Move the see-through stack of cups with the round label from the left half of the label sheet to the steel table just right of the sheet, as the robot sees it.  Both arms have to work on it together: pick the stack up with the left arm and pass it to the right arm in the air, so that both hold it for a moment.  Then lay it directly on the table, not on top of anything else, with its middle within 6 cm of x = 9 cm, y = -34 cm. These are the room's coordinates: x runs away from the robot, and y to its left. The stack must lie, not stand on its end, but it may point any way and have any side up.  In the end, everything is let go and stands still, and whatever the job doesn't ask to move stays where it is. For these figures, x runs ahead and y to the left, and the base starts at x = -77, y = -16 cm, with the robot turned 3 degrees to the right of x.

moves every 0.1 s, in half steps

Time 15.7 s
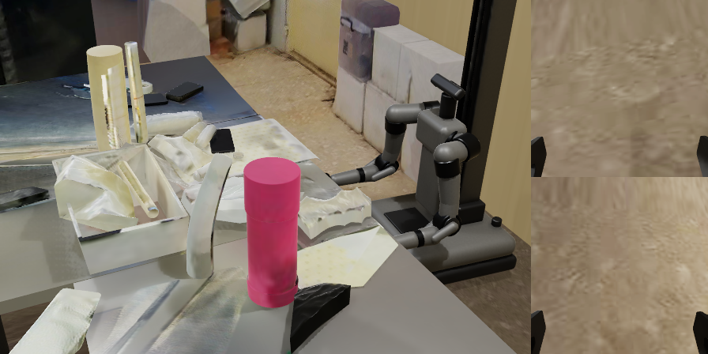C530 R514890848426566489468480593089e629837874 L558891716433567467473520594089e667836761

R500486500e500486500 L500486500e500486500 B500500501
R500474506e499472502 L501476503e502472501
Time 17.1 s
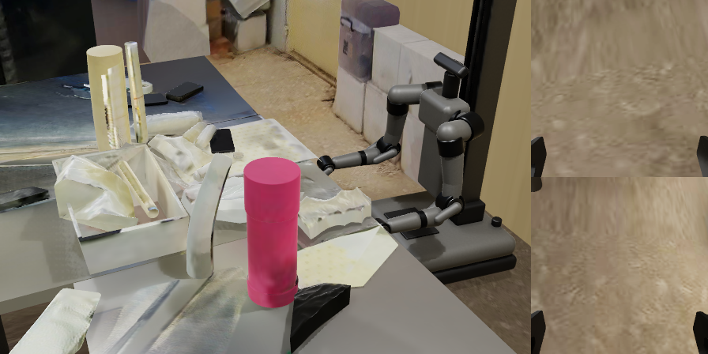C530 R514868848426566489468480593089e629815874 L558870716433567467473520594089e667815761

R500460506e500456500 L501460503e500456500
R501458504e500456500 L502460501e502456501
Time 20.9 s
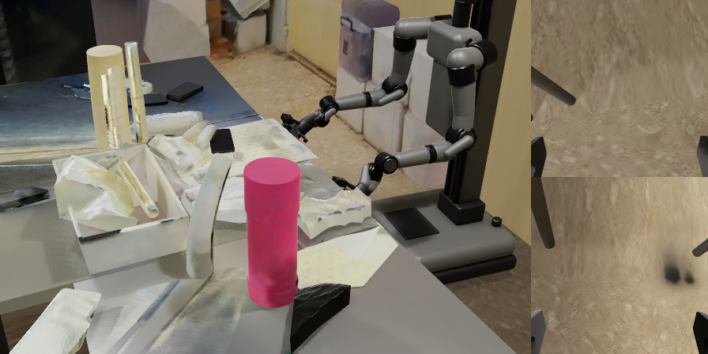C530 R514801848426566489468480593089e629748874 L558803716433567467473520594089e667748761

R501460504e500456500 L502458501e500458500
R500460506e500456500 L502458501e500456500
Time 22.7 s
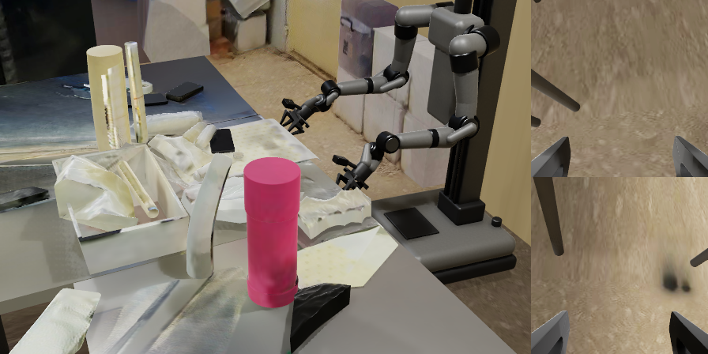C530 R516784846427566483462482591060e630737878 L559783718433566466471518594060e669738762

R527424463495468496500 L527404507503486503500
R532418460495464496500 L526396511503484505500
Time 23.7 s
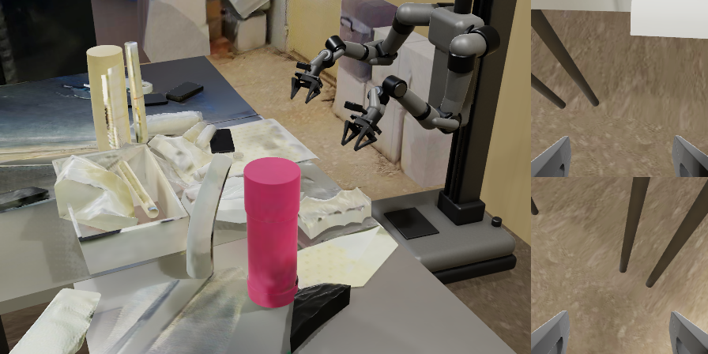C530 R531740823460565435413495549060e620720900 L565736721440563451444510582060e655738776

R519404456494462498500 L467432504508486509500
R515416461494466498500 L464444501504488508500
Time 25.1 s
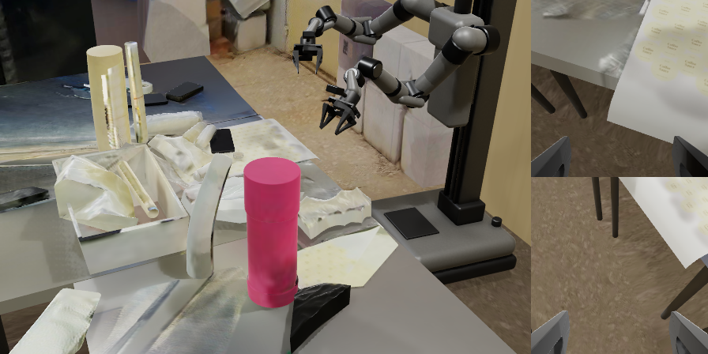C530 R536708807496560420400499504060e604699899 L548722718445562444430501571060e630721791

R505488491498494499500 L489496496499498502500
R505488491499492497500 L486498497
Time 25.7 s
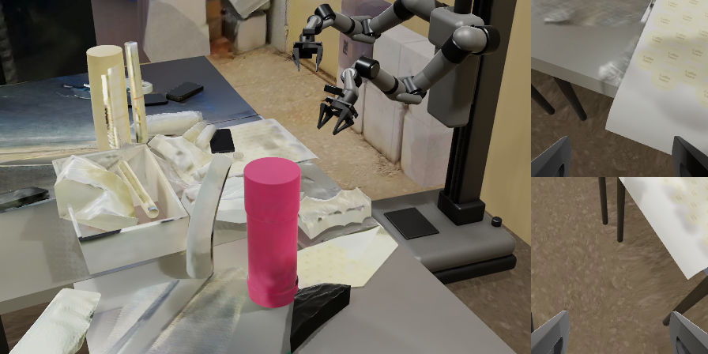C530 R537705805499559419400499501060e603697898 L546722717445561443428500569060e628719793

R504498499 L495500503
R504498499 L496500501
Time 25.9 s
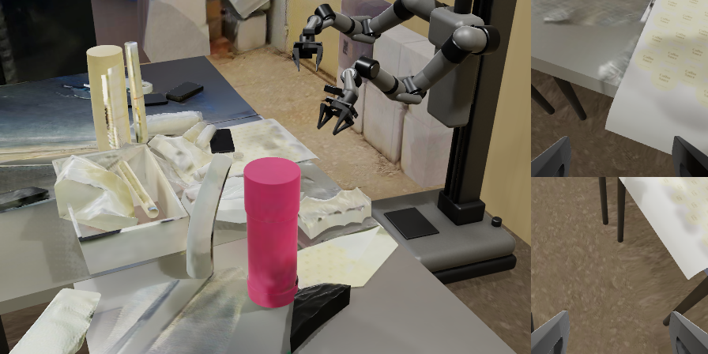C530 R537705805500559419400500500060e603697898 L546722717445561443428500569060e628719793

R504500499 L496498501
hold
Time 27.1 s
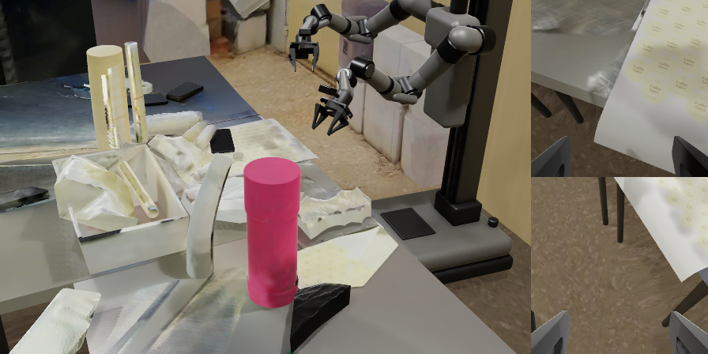C530 R533705804500559419400500500060e599697898 L541722716445561443428500570060e623718792

B519495500
B519495500
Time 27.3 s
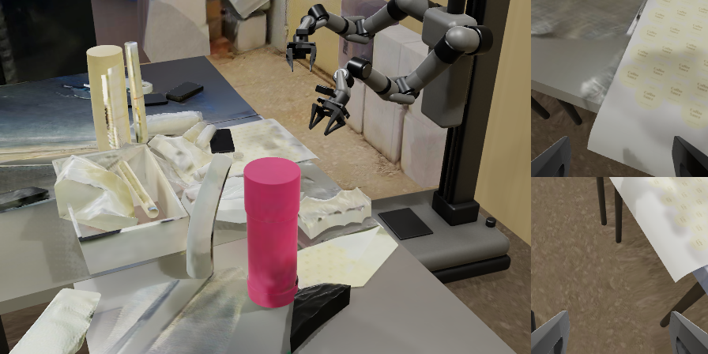C530 R531705804500559419400500500060e596697897 L539722716445561443428500570060e621718792

B519495500
B519495500
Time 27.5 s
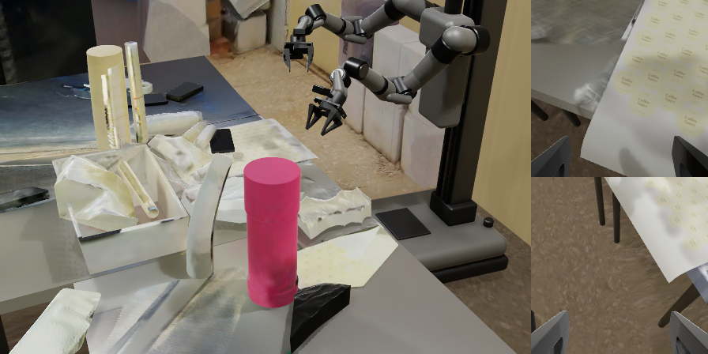C530 R528705804500559419400500500060e594697897 L536722716445561443428500570060e618718792

B518495500
B518496500
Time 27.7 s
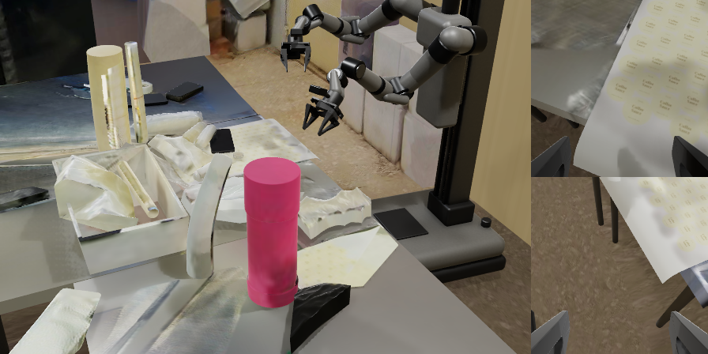C530 R526705804500559419400500500060e591697897 L534722716445561443428500570060e616718792

B518496500
B518496500
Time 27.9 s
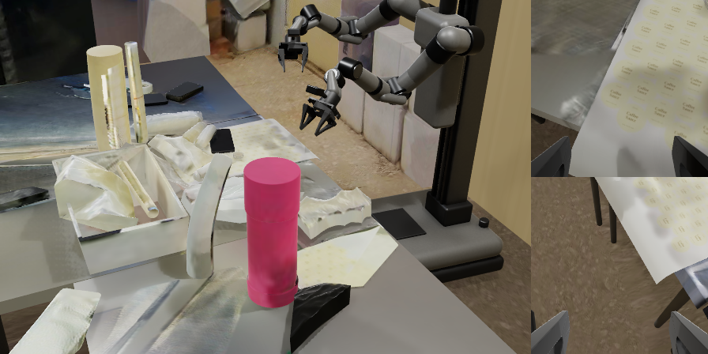C530 R523705803500559419400500500060e589697897 L532722715445561443428500570060e614718791

B519495500
B519495500
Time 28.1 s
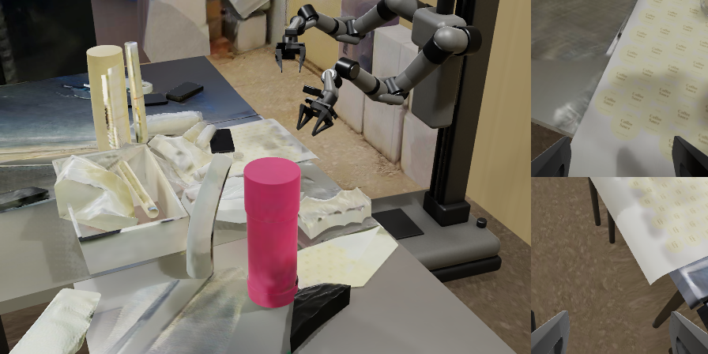C530 R521705803500559419400500500060e586697896 L529722715445561443428500570060e611718791

B519495500
B519495500
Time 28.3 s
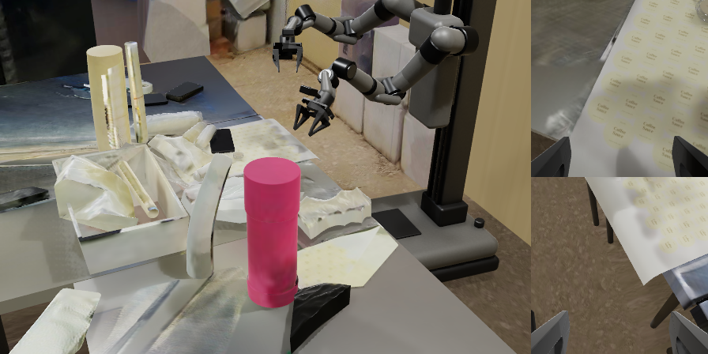C530 R518705803500559419400500500060e584697896 L527722715445561443428500570060e609718791

B518495500
B518495500
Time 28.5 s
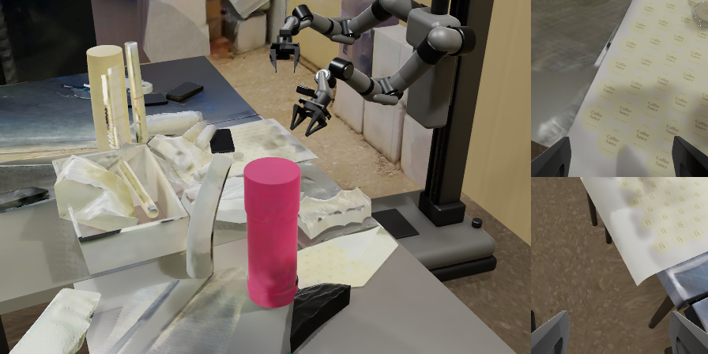C530 R516705803500559419400500500060e582697896 L524722715445561443428500570060e606718791

B518495500
B518495500
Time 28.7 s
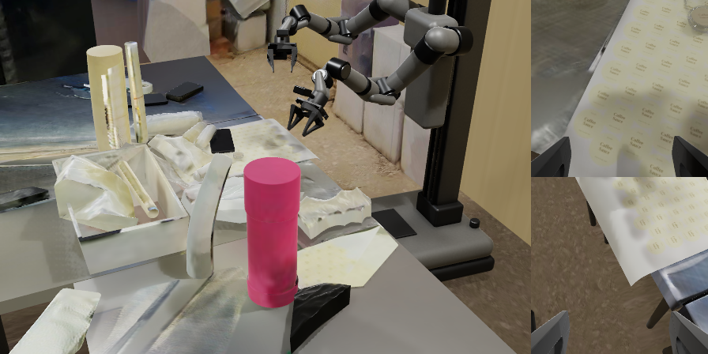C530 R514705802500559419400500500060e579697896 L522722715445561443428500570060e604718790

B519495500
B519495500
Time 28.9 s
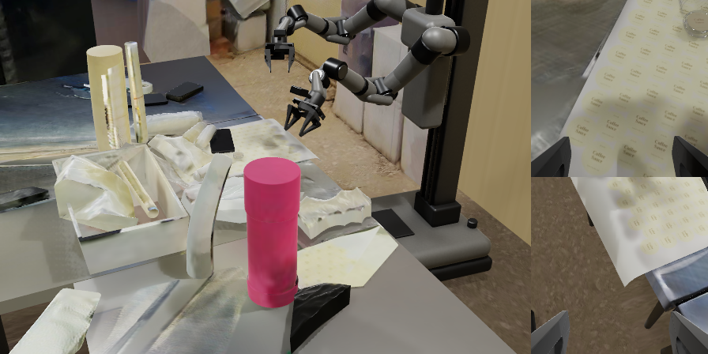C530 R511705802500559419400500500060e577697895 L520722714445561443428500570060e601718790

B519496500
B519496500
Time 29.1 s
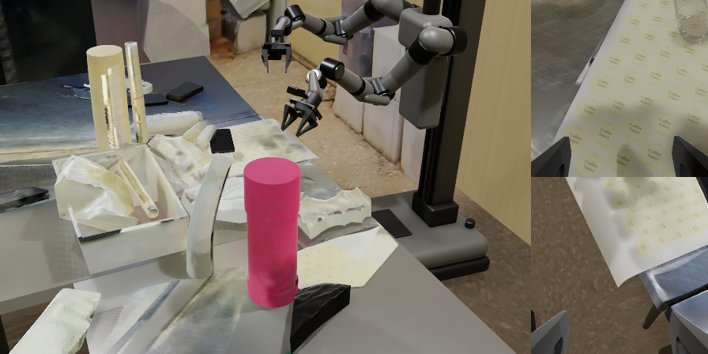C530 R509705802500559419400500499060e574697895 L517722714445561443428500570060e599718790

B518496500
B518495500
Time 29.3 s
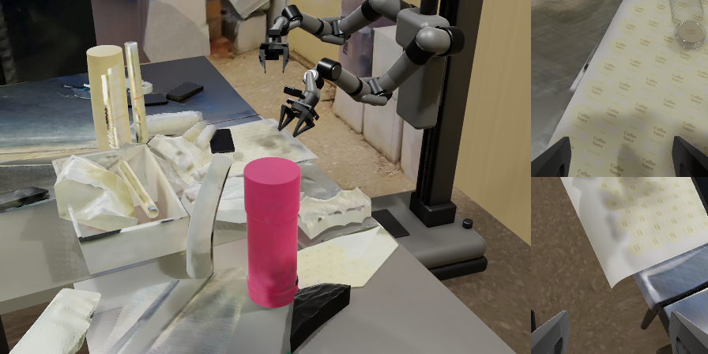C530 R506705802500559419400500499060e572697895 L515722714445561443428500570060e597718789

B518495500
B518495500
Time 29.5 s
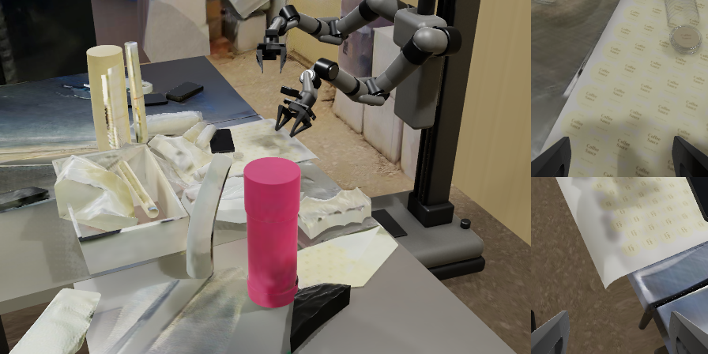C530 R504705801500559419400500499060e570697895 L512722713445561443428500570060e594718789

B519495500
B519495500
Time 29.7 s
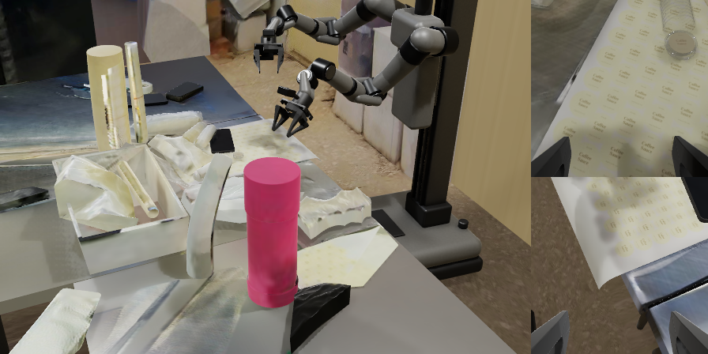C530 R502705801500559419400500499060e567697894 L510722713445561443428500570060e592718789

B519495500
B519495500
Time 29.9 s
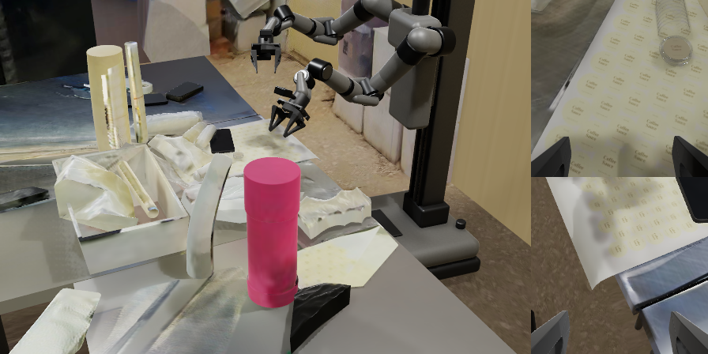C530 R499705801500559419400500499060e565697894 L507722713445561443428500570060e589718789

B518495500
B518495500
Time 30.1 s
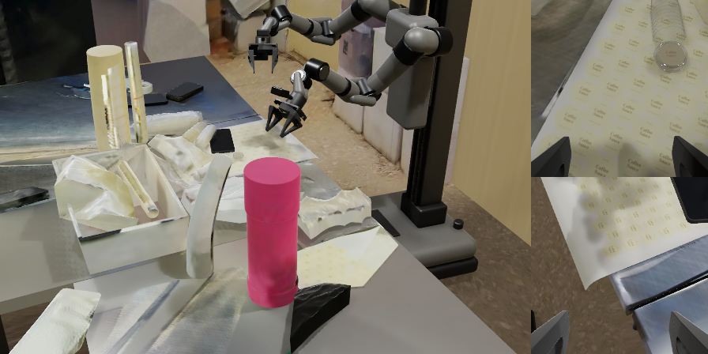C530 R497705801500559419400500499060e562697894 L505722713445561443428500570060e587718788

B518495500
B518496500
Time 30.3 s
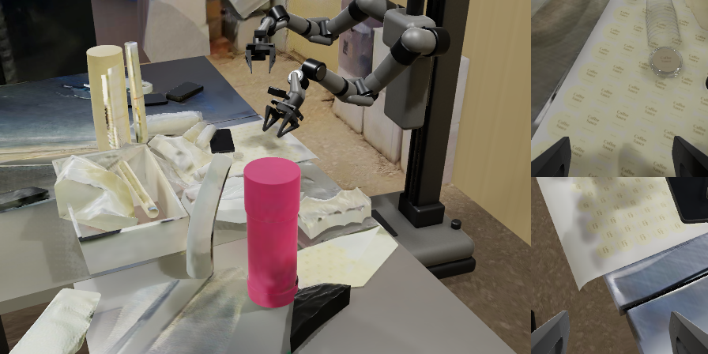C530 R494705800500559419400500499060e560697894 L503722712445561443428500570060e585718788

B519496500
B519496500
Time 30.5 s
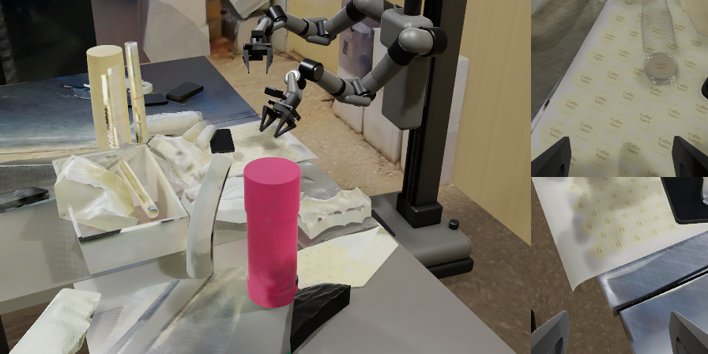C530 R492705800500559419400500499060e557697893 L500722712445561443428500570060e582718788

B519495500
B518495500
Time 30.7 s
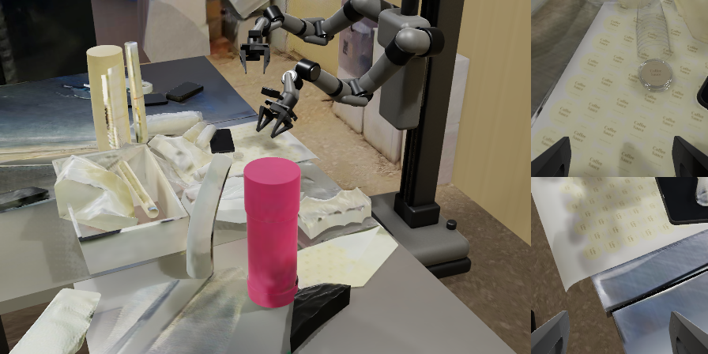C530 R489705800500559419400500499060e555697893 L498722712445561443428500570060e580718788

B518495500
B518495500
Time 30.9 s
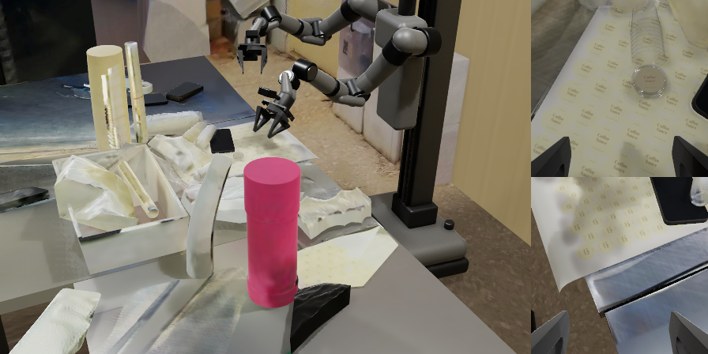C530 R487705800500559419400500499060e553697893 L495722712445561443428500570060e577718787

B518495500
B519495500
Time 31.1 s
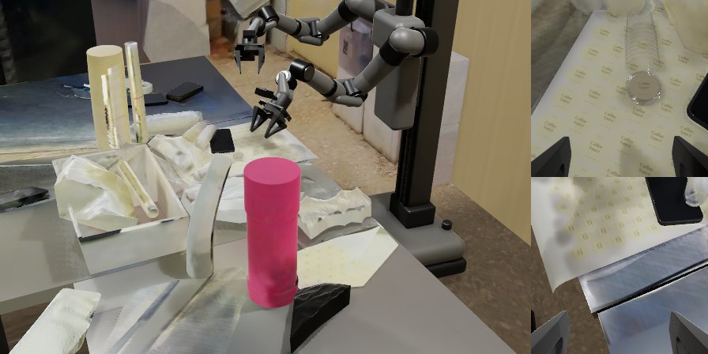C530 R485705799500559419400500499060e550697893 L493722711445561443428500570060e575718787

B519495500
B519495500
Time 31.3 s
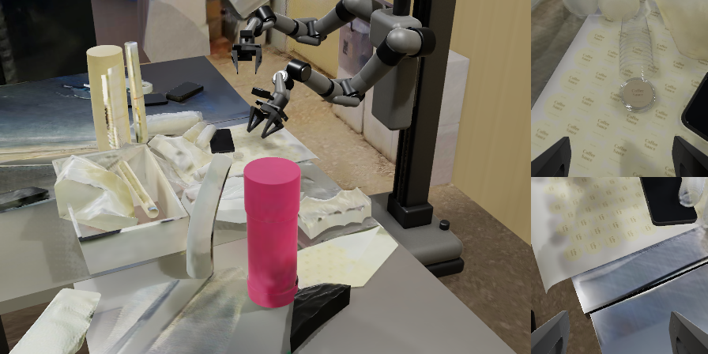C530 R482705799500559419400500499060e548697892 L490722711445561443428500570060e572718787

B519495500
B518495500
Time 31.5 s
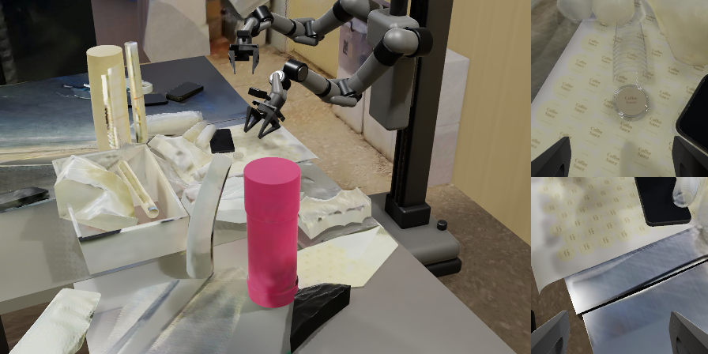C530 R480705799500559419400500499060e545697892 L488722711445561443428500570060e570718787

B518496500
B513497500
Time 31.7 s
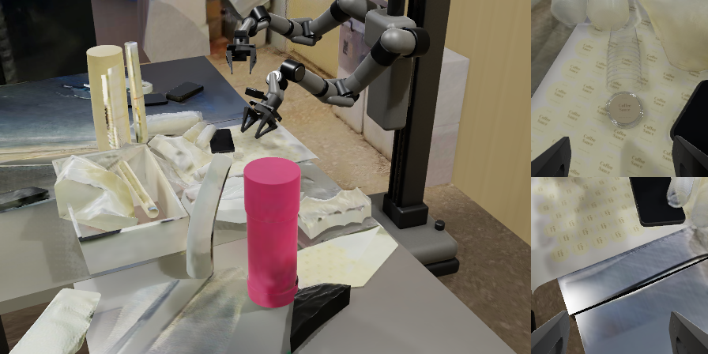C530 R477705799500559419400500499060e543697892 L486722711445561443428500570060e568718786

B509498500
hold
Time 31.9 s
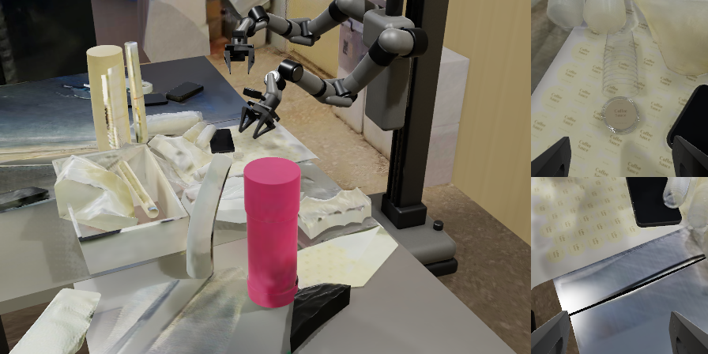C530 R476705798500559419400500499060e542697892 L484722710445561443428500570060e566718786

hold
hold
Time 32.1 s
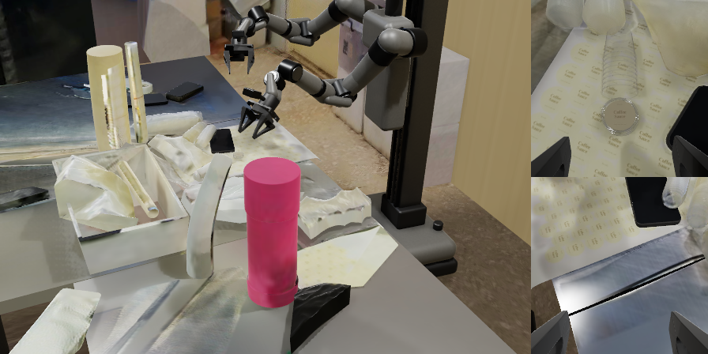C530 R476705798500559419400500499060e541697892 L484722710445561443428500570060e566718786

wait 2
L485514487
L473530474
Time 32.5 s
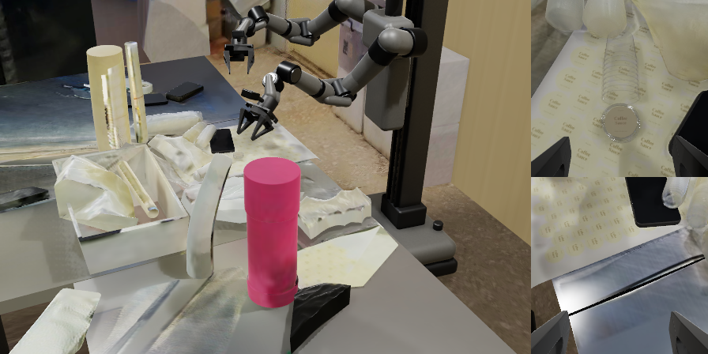C530 R476705798500559419400500499060e541697892 L483724708445561443428500569060e565717786

L465542467501498498500
L461534470
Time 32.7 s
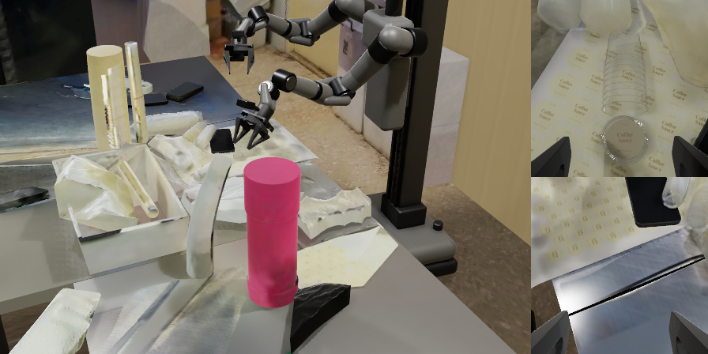C530 R476705798500559419400500499060e541697892 L479730705446562443428501569060e564715784

L466522476
L475510479
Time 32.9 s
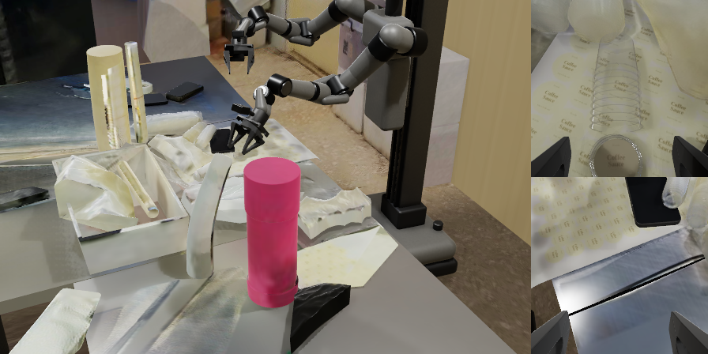C530 R476705798500559419400500499060e541697892 L476732703445562444428500569060e562713783

L483510482
L487512481
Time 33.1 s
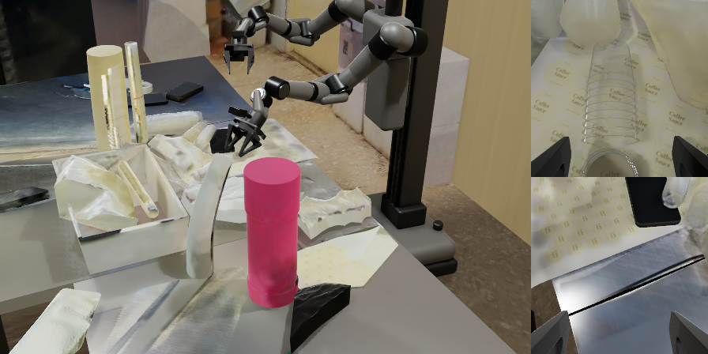C530 R476705798500559419400500499060e541697892 L474734702445562444428499570060e561711781

L492510480
L493508483
